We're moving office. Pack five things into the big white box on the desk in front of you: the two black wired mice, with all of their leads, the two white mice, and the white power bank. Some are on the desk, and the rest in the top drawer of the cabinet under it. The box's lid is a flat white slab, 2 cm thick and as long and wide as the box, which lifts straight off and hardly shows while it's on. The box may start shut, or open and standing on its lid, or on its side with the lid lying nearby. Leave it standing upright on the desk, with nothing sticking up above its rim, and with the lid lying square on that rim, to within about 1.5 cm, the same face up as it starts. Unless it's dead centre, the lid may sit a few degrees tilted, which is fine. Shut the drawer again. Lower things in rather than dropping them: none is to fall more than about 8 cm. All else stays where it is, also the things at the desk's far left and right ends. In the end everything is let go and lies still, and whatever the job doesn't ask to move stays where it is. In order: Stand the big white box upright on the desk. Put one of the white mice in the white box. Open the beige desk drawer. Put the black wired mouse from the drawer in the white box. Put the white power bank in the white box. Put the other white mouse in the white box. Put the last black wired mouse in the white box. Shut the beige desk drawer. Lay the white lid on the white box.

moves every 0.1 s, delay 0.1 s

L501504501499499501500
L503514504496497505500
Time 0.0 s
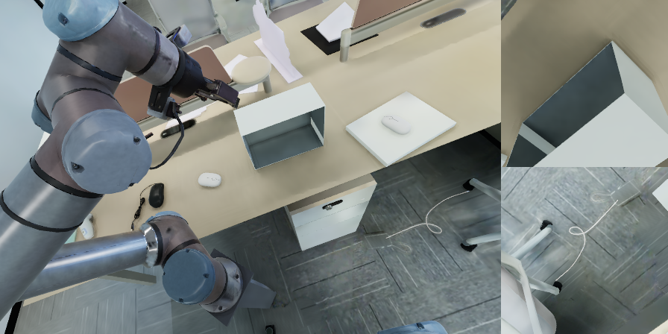C555 R610589269523589540414499551087 L460588357524588540414500551087

L505529507493493512500
L507546511489488520500
L509560513487484529500
L509571515488481538500
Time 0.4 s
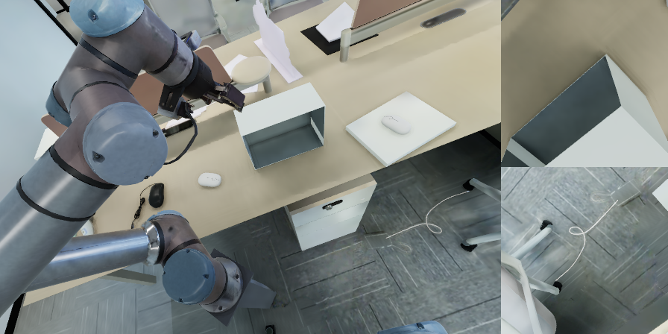C555 R610589269523589540414499551087 L461596359511593535411493546087

L510576515491480547500
L510575515496481554500
L513569516503484559500
L519559518511489563500
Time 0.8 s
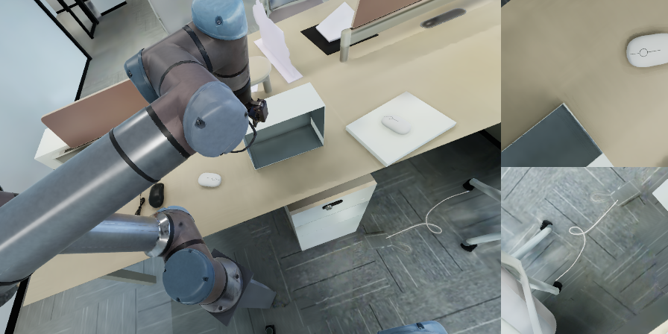C555 R610589269523589540414499551087 L463615362468591526414461532087

L528549520518496563500
L540539521524505562500
L553532522527513558500
L565528521528520553500
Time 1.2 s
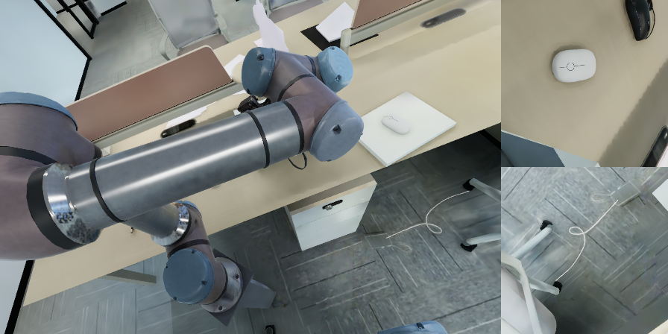C555 R610589269523589540414499551087 L469627367426558535446418521087

L573527518527525546500
L576527514524528539500
L574527509520528532500
L565525505515525525500
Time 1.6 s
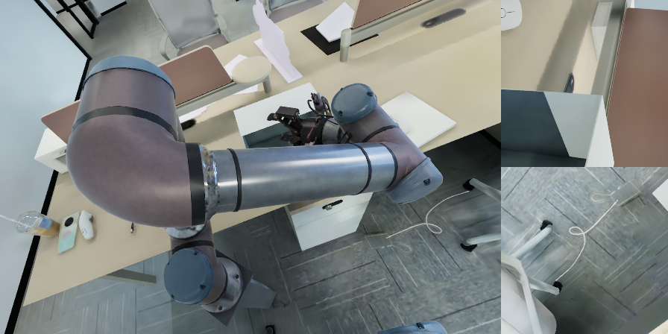C555 R610589269523589540414499551087 L486633371421517559484402508087

L550520503510519518500
L533514501506512511500
L520508501503507506500
L511505500502504503500
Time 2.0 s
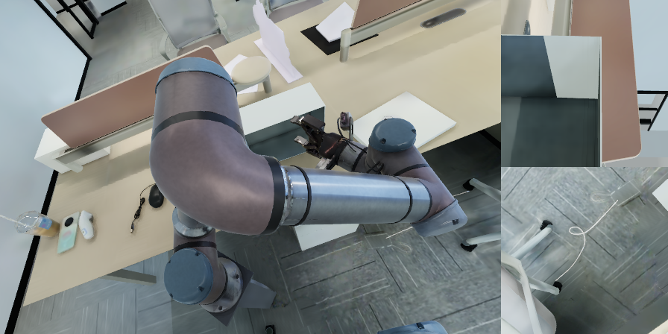C555 R610589269523589540414499551087 L497637372430501571499400501087

L506502500
L503501500
hold
hold
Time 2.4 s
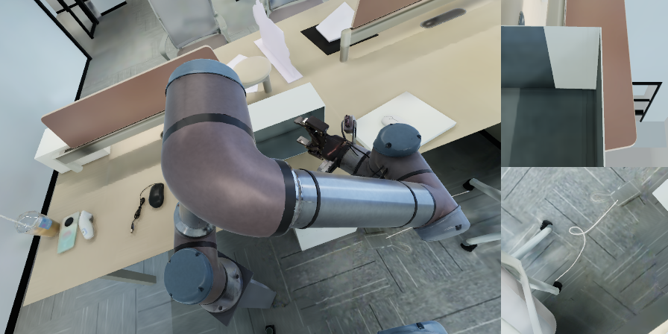C555 R610589269523589540414499551087 L498638372431500572500400500087

hold
hold
hold
L496500504500500500468
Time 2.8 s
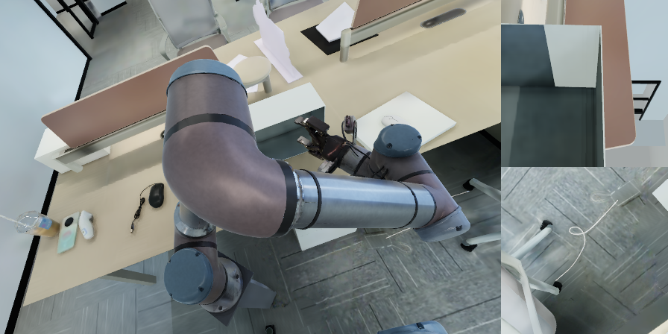C555 R610589269523589540414499551087 L499638372431500572500400500087

L492500508500500500468
L488500512500500500468
L485501515
L487500513500500500481
